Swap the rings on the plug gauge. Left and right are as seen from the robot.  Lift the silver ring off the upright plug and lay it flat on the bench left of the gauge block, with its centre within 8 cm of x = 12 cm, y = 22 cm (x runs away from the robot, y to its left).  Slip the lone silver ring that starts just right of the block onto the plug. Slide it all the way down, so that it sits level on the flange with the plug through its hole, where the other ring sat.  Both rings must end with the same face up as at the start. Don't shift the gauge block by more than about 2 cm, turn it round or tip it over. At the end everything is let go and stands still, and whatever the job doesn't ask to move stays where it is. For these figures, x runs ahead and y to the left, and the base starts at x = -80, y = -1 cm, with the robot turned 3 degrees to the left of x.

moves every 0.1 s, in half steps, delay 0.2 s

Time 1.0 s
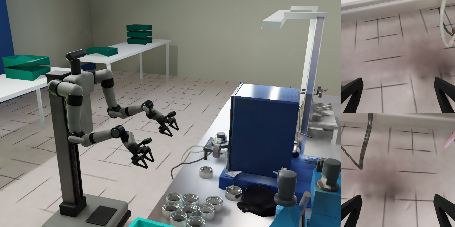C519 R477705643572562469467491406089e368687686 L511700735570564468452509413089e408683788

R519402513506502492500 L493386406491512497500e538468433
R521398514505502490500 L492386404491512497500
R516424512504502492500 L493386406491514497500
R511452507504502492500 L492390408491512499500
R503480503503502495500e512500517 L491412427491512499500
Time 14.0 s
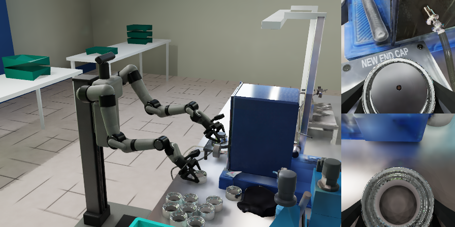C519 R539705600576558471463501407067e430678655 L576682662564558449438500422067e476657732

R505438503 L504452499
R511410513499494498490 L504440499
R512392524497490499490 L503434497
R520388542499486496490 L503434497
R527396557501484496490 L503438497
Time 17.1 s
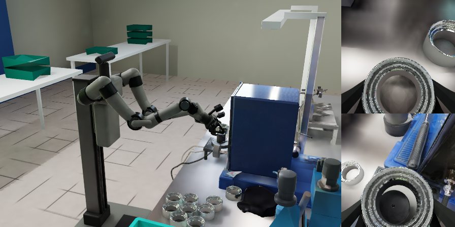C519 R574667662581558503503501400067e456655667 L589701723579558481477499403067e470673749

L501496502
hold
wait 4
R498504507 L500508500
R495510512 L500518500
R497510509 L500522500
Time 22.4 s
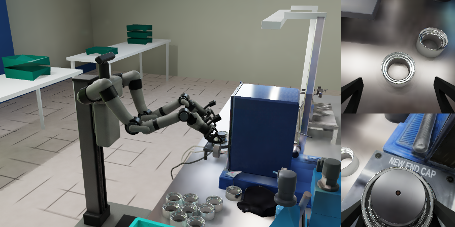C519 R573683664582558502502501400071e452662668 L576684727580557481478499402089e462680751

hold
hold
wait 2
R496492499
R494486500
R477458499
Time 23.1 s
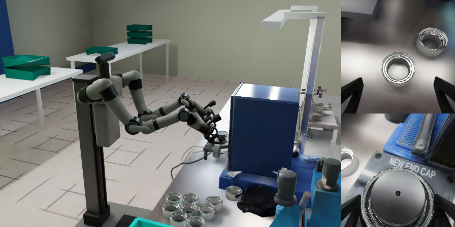C519 R574682664582557502502501400089e452663668 L576684727580557481478499402089e462680751

R460438500
R449426499
R443436499
R449456499
R457472497
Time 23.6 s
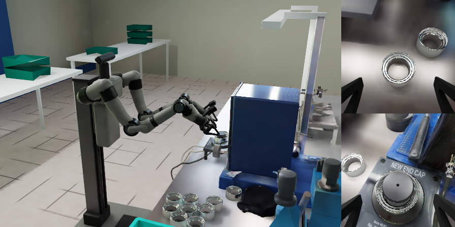C519 R566668664583556502503500400089e450664666 L576684727580557481478499402089e462680751

R475490500
R489500499
R496506501
R496508501
R498506501
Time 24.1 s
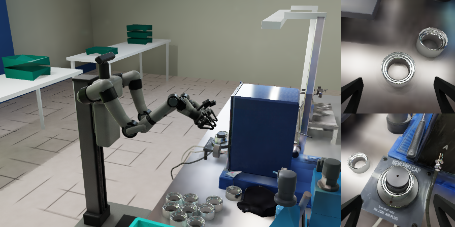C519 R559661664583556502502500400089e449666665 L576684727580557481478499402089e462680751

R498504501
hold
hold
hold
hold
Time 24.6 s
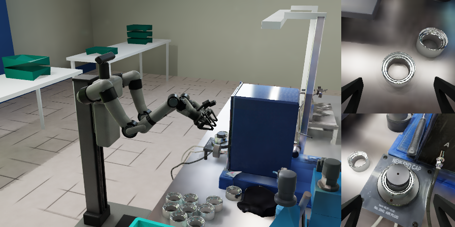C519 R559662664582557502502500400089e448666665 L576684727580557481478499402089e462680751

hold
hold
hold
hold
hold
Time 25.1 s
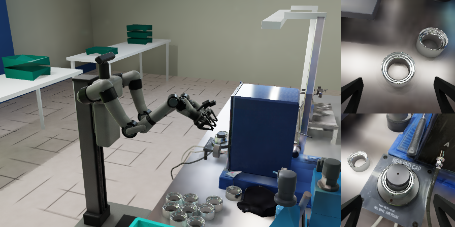C519 R559662664582557502502500400089e448666665 L576684727580557481478499402089e462680751

hold
hold
hold
hold
hold
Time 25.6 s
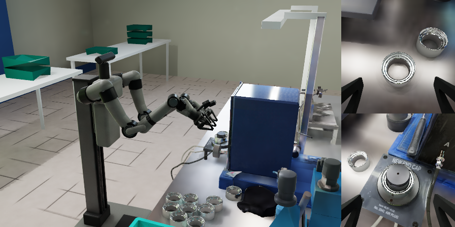C519 R559662664582557502502500400089e448666665 L576684727580557481478499402089e462680751

done
